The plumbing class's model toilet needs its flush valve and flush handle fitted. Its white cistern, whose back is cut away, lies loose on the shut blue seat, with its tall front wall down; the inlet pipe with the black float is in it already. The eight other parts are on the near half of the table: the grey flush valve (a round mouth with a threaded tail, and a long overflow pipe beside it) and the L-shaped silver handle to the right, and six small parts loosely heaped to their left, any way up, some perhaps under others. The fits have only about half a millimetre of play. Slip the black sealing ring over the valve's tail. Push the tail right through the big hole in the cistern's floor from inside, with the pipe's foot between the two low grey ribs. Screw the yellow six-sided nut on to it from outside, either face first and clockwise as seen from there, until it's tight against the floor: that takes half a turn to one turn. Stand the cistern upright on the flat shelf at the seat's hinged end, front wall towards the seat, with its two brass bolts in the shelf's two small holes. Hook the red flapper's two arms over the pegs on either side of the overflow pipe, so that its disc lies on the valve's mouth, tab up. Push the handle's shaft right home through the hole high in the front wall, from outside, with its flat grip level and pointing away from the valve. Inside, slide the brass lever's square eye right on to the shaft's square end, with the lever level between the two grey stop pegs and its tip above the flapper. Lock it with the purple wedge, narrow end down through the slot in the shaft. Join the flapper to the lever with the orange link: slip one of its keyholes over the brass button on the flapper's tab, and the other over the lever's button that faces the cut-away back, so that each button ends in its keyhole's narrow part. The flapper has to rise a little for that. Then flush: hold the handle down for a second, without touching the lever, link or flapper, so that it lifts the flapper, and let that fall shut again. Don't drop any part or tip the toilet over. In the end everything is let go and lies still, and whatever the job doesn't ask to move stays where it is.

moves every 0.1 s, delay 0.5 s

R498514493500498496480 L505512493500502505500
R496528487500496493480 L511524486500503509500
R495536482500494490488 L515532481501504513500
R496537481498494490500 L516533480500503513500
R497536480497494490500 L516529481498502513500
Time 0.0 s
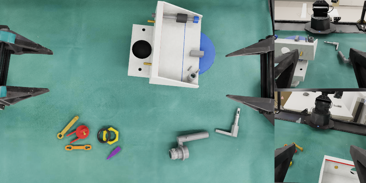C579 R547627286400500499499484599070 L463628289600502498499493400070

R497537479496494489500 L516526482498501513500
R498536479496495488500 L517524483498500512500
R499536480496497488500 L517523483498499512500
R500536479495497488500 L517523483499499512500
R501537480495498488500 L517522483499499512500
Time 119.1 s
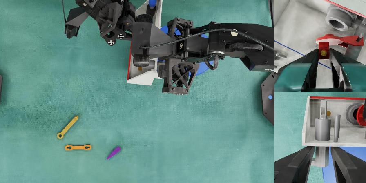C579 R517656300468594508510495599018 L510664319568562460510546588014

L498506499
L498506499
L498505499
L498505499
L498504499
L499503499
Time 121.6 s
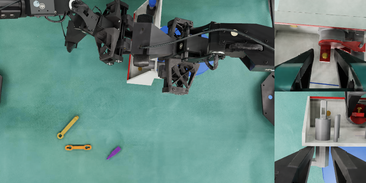C579 R517656300468595508510495599018 L509671316568571484510512599028

L473472504499499499500
L469476505498497499500
L470495494494494500523
L472511484491492500523
L480515484491492500513
L484517480492491499500
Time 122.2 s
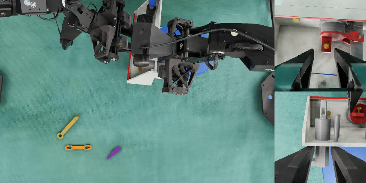C579 R517656300468595508510495599018 L505665317569571485511511599028

L485519474491489499500
L486520472491490500500
L485521471491488501500
L484521470492486502500
L486518474494488502500
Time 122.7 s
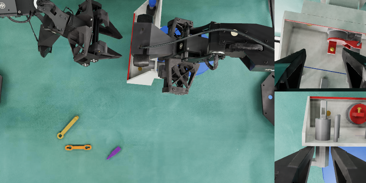C579 R517656300468594508510495599018 L494666314571569485501520598050

L485518473495486504500
L482520473495483506500
L484517477496488506500
L481517477497488508500
L477518478497484510500
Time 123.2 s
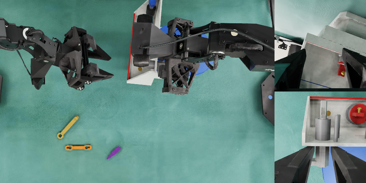C579 R517656300468594508510495599018 L488674301573568489484532593050

L482514481498489508500
L479513479499490511500
L475513480499487514500
L471511472499487517500
L472507470498488518500
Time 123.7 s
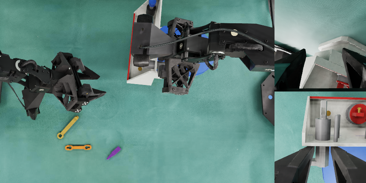C579 R517656300468594508510495599018 L481681290567574502459534585050

L474502471497489519500
L476499473497490520500
L479495475496491520500
L482492477496492520500
L490493484497495513500
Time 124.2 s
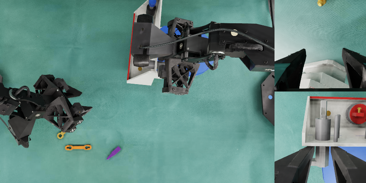C579 R517656300468594508510495599018 L470686281551585511441526577050

L495492488496496513500
L498489490495496514500
L500497494496497510500
L502505498497497505500
L503510500
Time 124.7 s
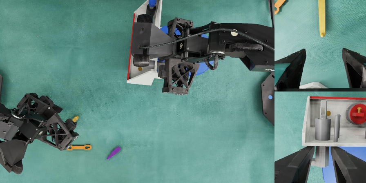C579 R517656300468594508510495599018 L460683271522597512425509566050

L504510500
L503510501
L501512502500500502500
L501512502
L500510503
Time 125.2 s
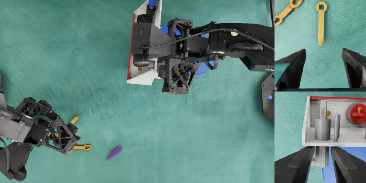C579 R517656300468594508510495599018 L458682268509599508422502563050

L499507503
L498506503
L499505502
L499505503
L499504503
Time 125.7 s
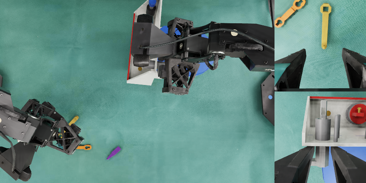C579 R517656300468594508510495599018 L460685267509599507422503562050

L499503502
L500502501
hold
hold
hold
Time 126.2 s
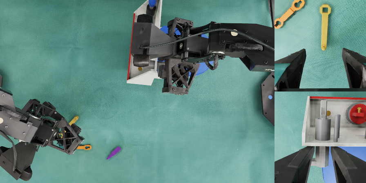C579 R517656300468594508510495599018 L460686268509599507422503562050

hold
L499507500500501500478
L499514499499503500478
L500518499499503500487
L501518499499503500500
L501517500
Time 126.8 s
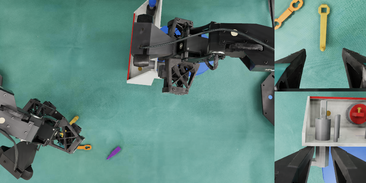C579 R517656300468594508510495599018 L460686268508599507422502562050

L501515500
L500512501
L500510501
L500508501
L501508501501500499500
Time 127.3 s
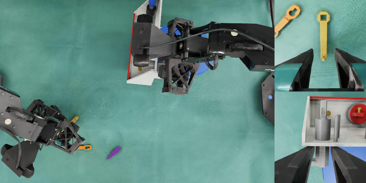C579 R517656300468594508510495599018 L460693268508599506425502566029

L501508501
L500506501
L499504499
L499501499500499500500
L499501498
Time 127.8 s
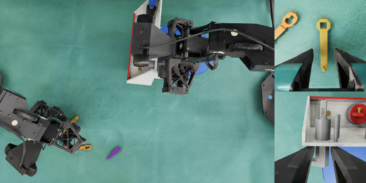C579 R517656300468594508510495599018 L460698268508600506425502566029

hold
hold
hold
L499500499500499500472
L499500499500500500472
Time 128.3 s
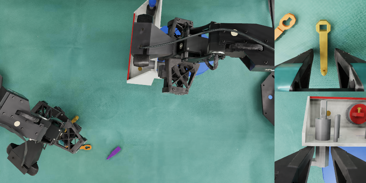C579 R517656300468594508510495599018 L460700268509599506425503566029

L500500499500500500485
L499500499500500500491
L499500499500500500491
L500499499499500500491
L500485500
L500471500
L503463500499500496491
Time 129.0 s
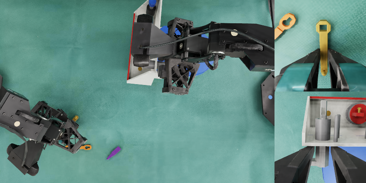C579 R517656300468594508510495599018 L460700268509599506424502565010

L508462500499499492491
L514468503497496485491
L517473506496494481491
L518479510495493479491
L518481514495493479491
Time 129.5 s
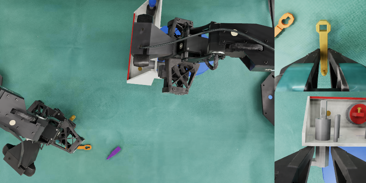C579 R517656300468594508510495599018 L458694268508600506424502565010

L520481517494492478491
L521481518493491478491
L521481519492491479491
L521481520492492479491
L522480521492492479491
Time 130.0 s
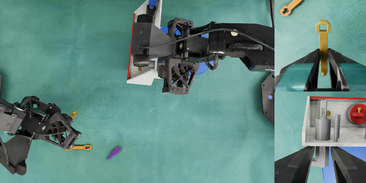C579 R517656300468594508510495599018 L463684270529596502422522559010

L522480522492493479491
L521479521491494479492
L521478521491494479492
L521478522490495479492
L521477522490496478492
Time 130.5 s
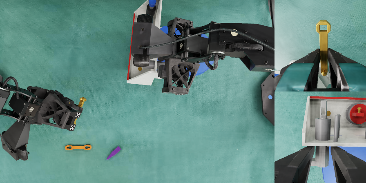C579 R517656300468594508510495599018 L471677278559580497428554543010

L520477523490496478491
L519477524489496479491
L519478526490497479491
L518479527490498479491
L516480530490499478491
